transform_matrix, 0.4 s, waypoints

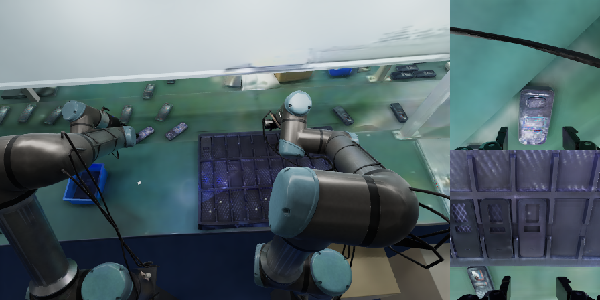R 554 -258 156, 43 0 -90, -1 100 0, 52. L 644 367 59, 34 -37 -87, 74 68 0, 61. Camera -120 -21 1028, 55 -2 -83, -6 -100 -2
right matrix: -0.903 -0.005 0.429 0.554 -0.004 1.000 0.004 -0.258 -0.429 0.002 -0.903 0.156; gripper: 0.052
left matrix: -0.584 0.738 0.338 0.644 0.638 0.675 -0.370 0.367 -0.501 -0.001 -0.865 0.059; gripper: 0.061

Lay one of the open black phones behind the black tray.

right matrix: -0.903 -0.005 0.429 0.553 -0.004 1.000 0.004 -0.258 -0.429 0.002 -0.903 0.156
left matrix: -0.568 0.754 0.329 0.656 0.653 0.657 -0.378 0.368 -0.501 0.001 -0.865 0.048
